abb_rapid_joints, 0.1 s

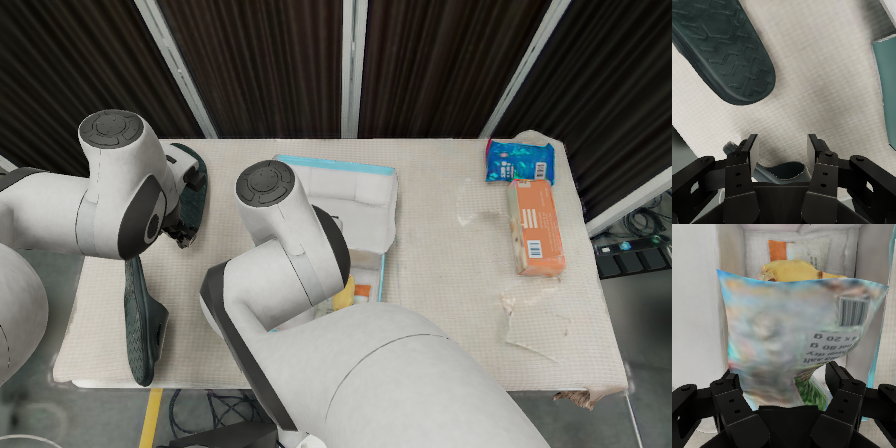R joints 80 10 -39 -130 9 137 81, 402 98 170, 0 0 -100, -100 3 0, 70. L joints 31 -7 -23 -145 10 137 -22, 437 341 185, -4 16 -99, -39 -91 -13, 44. Camera 189 -9 903, 39 5 -92, 11 -99 -1
T_ROB_R: MoveAbsJ [80.1,9.8,-39.2,-129.6,8.9,136.8,81.4], vmax, fine, tool0;
T_ROB_R: g_MoveTo 69.5;
T_ROB_L: MoveAbsJ [31.2,-6.7,-23.0,-144.8,10.1,137.0,-21.7], vmax, fine, tool0;
T_ROB_L: g_MoveTo 43.9;

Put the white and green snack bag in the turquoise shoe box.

T_ROB_R: MoveAbsJ [78.9,16.6,-36.2,-129.8,15.8,142.2,78.3], vmax, fine, tool0;
T_ROB_R: g_MoveTo 69.6;
T_ROB_L: g_MoveTo 44.0;
